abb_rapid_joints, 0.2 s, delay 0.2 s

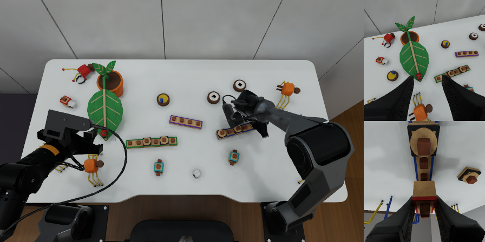R joints 19 108 -57 -39 53 -57, 322 -296 69, 12 -47 -87, 97 26 0, 31. L joints -8 42 -34 -6 41 10, 224 255 248, 68 -19 -71, -27 -96 0, 46. Camera -1 -1 854, 38 -1 -93, -2 -100 1
T_ROB_R: MoveAbsJ [18.6,108.0,-57.0,-39.5,53.1,-56.9], vmax, fine, tool0;
T_ROB_R: g_MoveTo 31.0;
T_ROB_L: MoveAbsJ [-8.3,41.7,-33.6,-5.9,40.6,9.9], vmax, fine, tool0;
T_ROB_L: g_MoveTo 46.0;

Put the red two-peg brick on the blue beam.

T_ROB_R: MoveAbsJ [18.7,109.0,-56.8,-39.9,52.3,-56.1], vmax, fine, tool0;
T_ROB_R: g_MoveTo 0.0;
T_ROB_L: g_MoveTo 46.2;
